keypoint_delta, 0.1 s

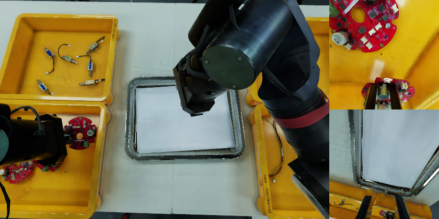R 42 432 168, -26 96 6, 24 12 -96, 32. L -268 518 75, 19 97 17, -25 -12 96, 15. Camera 589, -1 96 29, 100 1 0

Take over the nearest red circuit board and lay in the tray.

R500500500501501496499499504 L501494500504502486497499515
